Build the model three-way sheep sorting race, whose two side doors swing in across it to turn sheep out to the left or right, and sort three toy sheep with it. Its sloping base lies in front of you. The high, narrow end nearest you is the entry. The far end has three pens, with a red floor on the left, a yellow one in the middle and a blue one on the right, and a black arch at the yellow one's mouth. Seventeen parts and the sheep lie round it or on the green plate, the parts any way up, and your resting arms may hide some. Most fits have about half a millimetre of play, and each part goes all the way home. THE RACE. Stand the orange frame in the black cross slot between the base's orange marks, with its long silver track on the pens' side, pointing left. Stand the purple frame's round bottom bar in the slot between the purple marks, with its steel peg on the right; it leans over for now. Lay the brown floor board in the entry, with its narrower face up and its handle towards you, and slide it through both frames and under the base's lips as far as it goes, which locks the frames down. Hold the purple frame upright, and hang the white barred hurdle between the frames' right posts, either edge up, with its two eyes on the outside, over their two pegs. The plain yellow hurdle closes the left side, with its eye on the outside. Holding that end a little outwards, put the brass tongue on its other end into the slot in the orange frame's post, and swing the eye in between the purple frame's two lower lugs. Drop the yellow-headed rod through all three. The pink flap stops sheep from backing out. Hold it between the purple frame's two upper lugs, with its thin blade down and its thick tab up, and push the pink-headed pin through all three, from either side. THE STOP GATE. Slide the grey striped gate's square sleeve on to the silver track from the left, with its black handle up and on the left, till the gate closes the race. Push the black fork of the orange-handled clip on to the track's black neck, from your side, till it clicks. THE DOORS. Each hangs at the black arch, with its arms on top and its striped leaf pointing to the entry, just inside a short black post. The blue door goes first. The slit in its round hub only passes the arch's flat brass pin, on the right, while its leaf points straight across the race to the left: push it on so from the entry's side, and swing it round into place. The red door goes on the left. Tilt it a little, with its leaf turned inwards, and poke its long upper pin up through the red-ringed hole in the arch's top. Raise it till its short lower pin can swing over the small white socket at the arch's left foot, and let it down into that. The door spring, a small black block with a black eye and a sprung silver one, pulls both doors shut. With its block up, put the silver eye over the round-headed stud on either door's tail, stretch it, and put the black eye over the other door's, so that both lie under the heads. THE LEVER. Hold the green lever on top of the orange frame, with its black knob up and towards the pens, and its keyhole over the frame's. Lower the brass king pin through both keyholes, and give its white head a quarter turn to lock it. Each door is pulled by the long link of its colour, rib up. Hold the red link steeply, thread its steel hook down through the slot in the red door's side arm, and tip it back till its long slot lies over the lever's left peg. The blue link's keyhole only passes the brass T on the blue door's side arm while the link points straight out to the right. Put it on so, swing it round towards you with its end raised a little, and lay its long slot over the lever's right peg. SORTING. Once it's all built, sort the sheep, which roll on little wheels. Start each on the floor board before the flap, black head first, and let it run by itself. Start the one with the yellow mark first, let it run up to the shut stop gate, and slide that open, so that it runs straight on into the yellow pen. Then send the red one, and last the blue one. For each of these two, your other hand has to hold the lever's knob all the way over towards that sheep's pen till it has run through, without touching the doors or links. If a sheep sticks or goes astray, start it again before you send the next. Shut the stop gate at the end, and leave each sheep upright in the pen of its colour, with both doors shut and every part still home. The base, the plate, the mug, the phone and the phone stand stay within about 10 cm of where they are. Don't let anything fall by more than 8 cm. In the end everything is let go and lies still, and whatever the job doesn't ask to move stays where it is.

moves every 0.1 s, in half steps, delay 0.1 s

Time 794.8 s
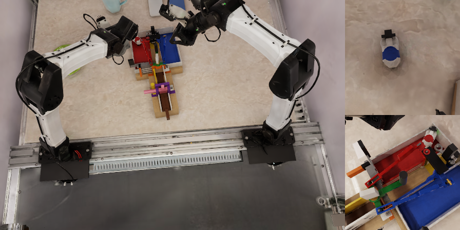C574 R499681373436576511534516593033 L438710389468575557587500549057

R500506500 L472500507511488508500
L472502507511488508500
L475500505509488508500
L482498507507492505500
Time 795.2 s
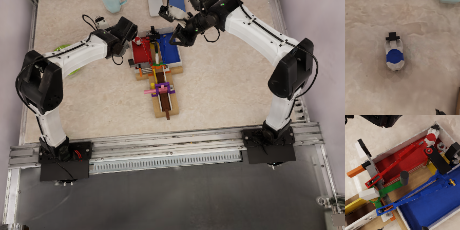C574 R499682373435576509534517593033 L436711389465574558586500552057

L491496504505496505500
L496496501
hold
hold
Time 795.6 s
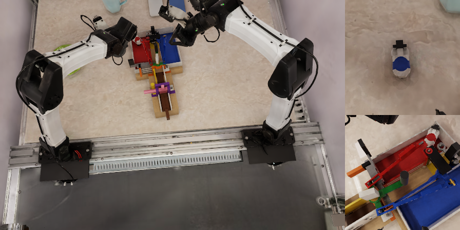C574 R499682373435576509534517593033 L434710390461571559584500554057

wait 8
L492514521500500498500
L484526544
L475536556502498498500
L470542562
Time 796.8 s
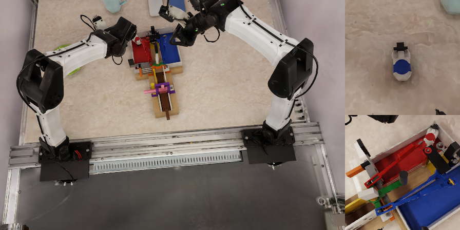C574 R499682373436576510534517592033 L432712392460570559584501555057

L479532557
L492518553505502495500
L502506543507504493500
L505506540505504495500
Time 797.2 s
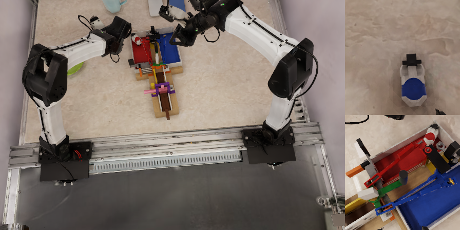C574 R499682373436576510534517592033 L427720397457570557582504557057

L504506535505504493500
L502504533505502495500
L500506533505502495500
L500504533503502494500
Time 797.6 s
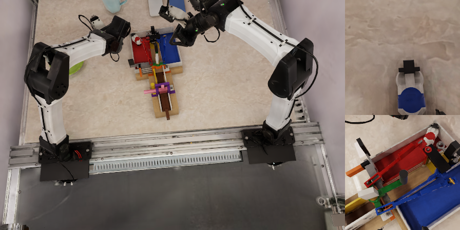C574 R499682373436576510534517592033 L426722399458570557582504557057

L502502531505502495500
L500502531505502493500
L498504530505502493500
L501502527503502494500
